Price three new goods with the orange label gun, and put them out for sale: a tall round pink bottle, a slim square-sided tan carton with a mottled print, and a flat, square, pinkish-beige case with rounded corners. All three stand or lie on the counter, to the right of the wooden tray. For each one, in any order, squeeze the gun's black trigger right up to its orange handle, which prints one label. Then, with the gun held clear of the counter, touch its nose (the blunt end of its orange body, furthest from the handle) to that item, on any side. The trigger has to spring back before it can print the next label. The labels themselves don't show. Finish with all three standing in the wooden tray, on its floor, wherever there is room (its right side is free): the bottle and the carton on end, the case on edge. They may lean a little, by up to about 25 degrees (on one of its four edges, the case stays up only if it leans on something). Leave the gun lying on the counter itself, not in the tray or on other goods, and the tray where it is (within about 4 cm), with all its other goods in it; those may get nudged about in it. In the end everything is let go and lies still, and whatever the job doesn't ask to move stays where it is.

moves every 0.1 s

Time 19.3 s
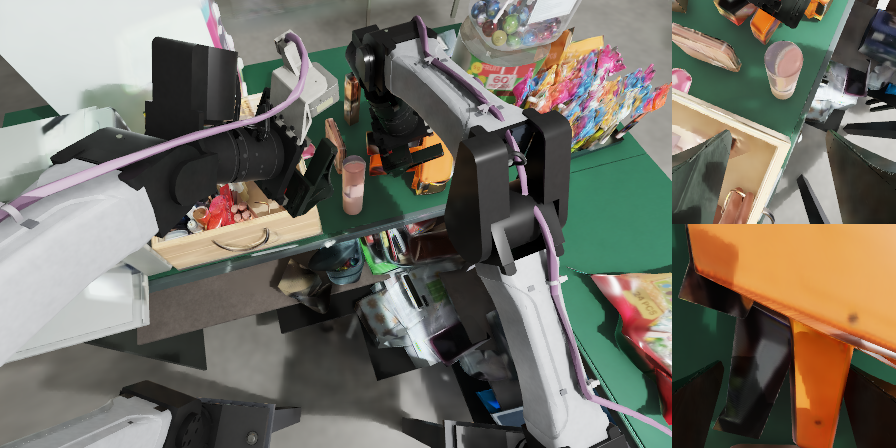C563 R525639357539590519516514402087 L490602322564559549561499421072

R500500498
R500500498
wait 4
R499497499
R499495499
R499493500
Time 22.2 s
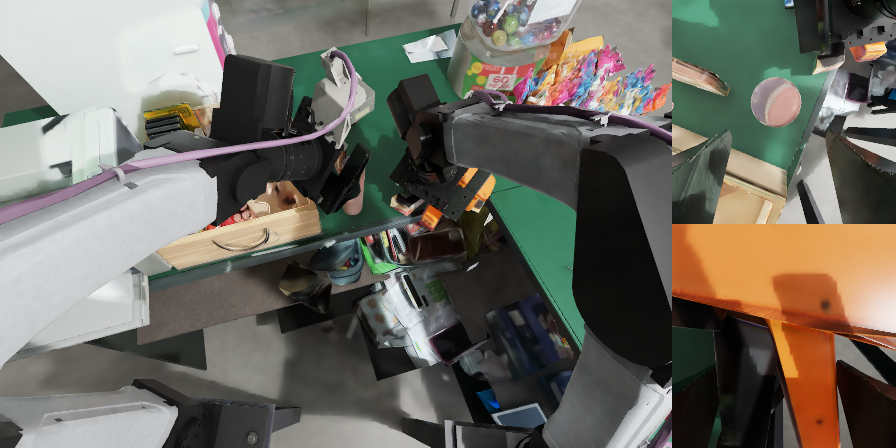C563 R539640333533587537575499434082 L501612328564560548560499420072

R508492503501493499500 L512505513
R508492503501495499500 L509503510
R507493504501496499500 L508499510
R506493504502497499500 L508497510
R506493504502497499500 L508498510
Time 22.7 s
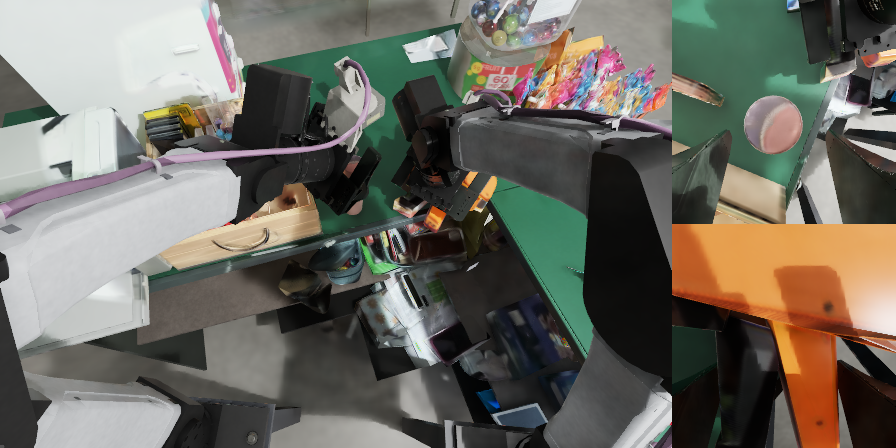C563 R540640332532587539578499438082 L503617329564561548561499420072

R506493504 L507498510
R506493504 L506496510
R506493505 L507495510
R505494505 L507495510
R503494505 L507493509
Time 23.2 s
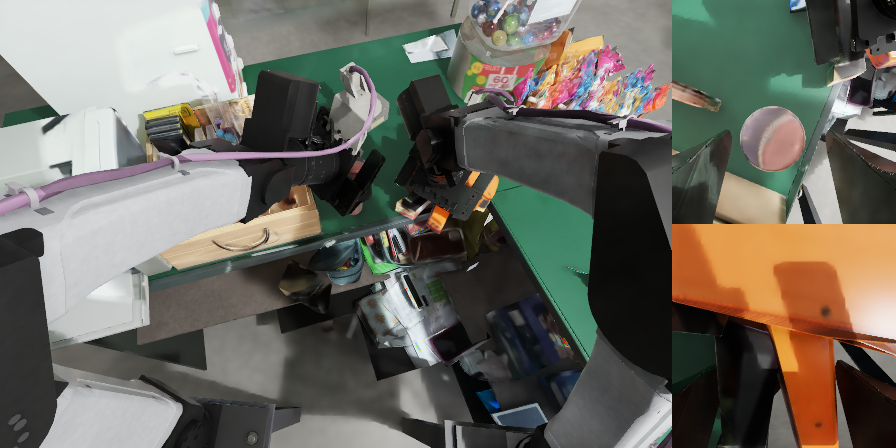C563 R541639332531587539580498440082 L505620330563561547561499421072

R501494504 L505491509
R501495504 L505489509503500499500
R500496503 L504488508503500499500
R500498503 L504488509503500499500
L504488509503500499500
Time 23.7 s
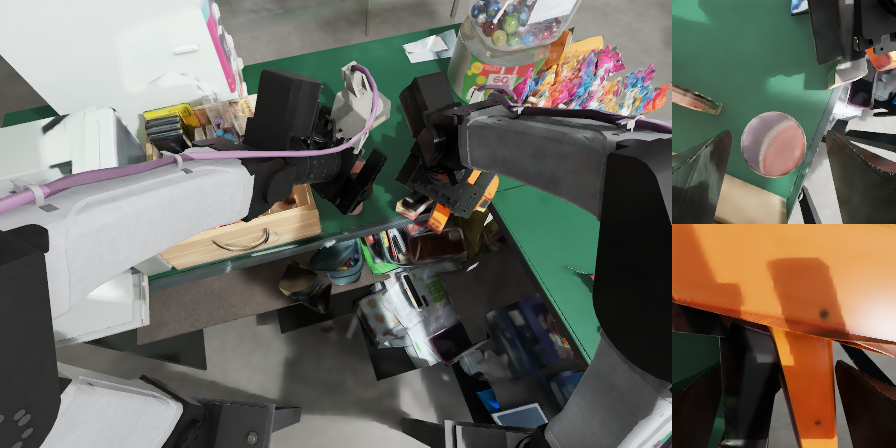C563 R541638333531586540580499440082 L505620331563561548561499421072

L503491506
L501496503
hold
hold
hold
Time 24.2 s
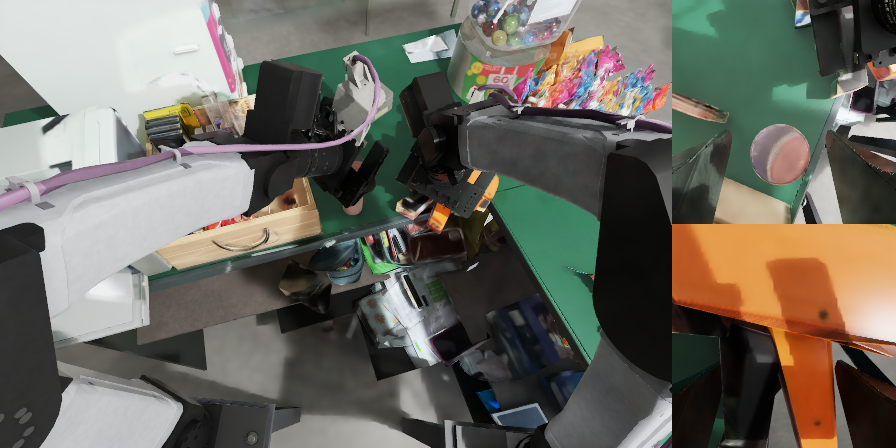C563 R541638333531586540580499440082 L506617333564559549561500421072

hold
hold
hold
hold
R497499499500495500505 L500500500500500500460
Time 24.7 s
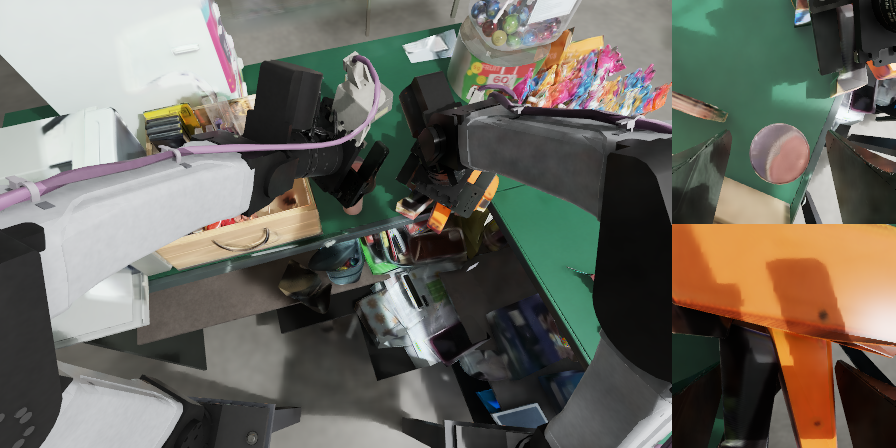C563 R541638333531586540580499440083 L506617333564560549561500421063

R494499498500490500505 L500500500500500500460
R493500494499487500500 L500500500500500500463
R493503489497486500500 L500500500500500500484
R493506487496489501500 L500500500500500500485
R493507488496492501500 L500500500500500500486
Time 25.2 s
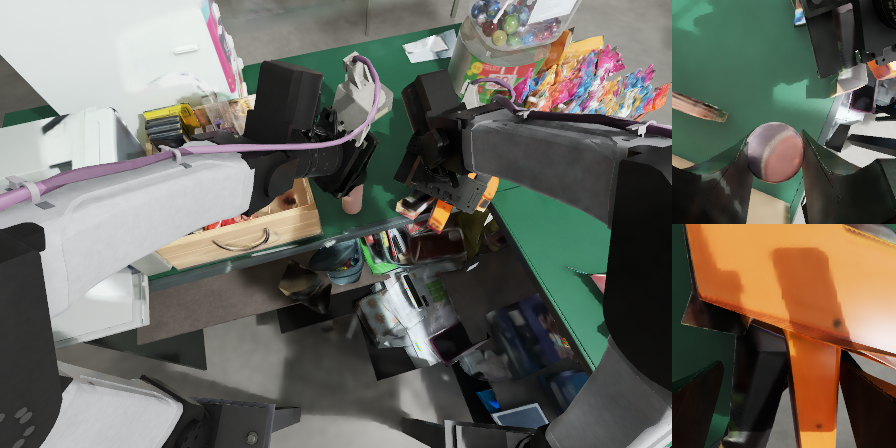C563 R541637335528584546585500448087 L506617333564560549561500421032

R495507488496493501460 L500500500500500500486
R496505489497493501460
R498505488497491502460
R502505487497490502460
R501505488496492502460
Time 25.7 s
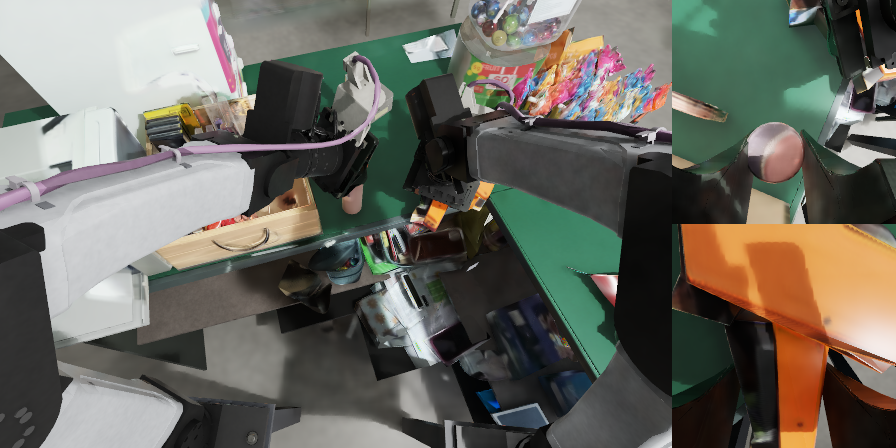C563 R541637334524584548589500455058 L506617333564560549561500421032

R501505489496495501460
R500505490497497501490
R499505491497498501490
R502504489496493499490 L499488500
R506502489495489497490 L498476501
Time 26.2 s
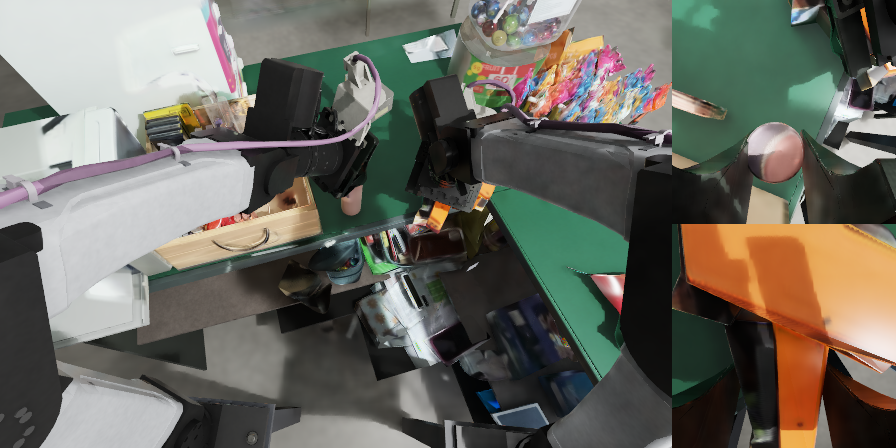C563 R542637333523585548591499458058 L506617332563562547561499421032

R511499489493481493490 L497457503
R515497489492475489490 L496438507505500497490
R518495490492469486490 L497424513508500496490
R521494491493464483490 L497419517509500495490
R522493494494463480490 L497433532508498495490
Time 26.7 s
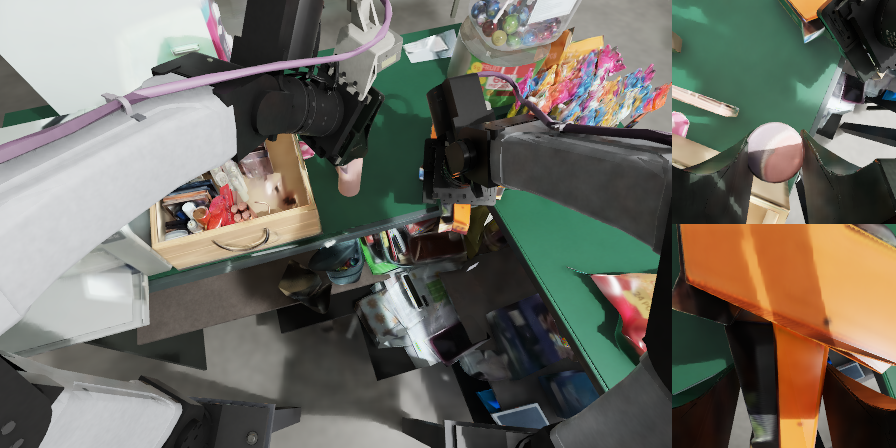C563 R548635331520585549598484488058 L505598335562564546561498421032

R522493496495463476490 L497450544507496496490
R519492498498466472490 L500474554504494497490
R518490497499469468490 L500496556500494499490
R516489494501473464490 L499504557499493499490
R512487492504476461490 L498501559500491499490
